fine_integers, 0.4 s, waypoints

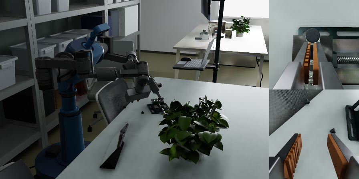R 427 -123 131, -37 62 -69, 79 61 11, 28. L 506 135 77, 45 28 -85, 52 -85 -1, 3. Camera 988 -1676 805, -32 88 -34, 94 34 0
42660,-12255,13112,-10133,-21884,-5743,2812,50627,13484,7656,-27714,-7721,-7971,315

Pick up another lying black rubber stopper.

42663,-12251,13108,-10137,-21884,-5742,2808,50547,13398,8409,-27712,-7719,-7969,2722
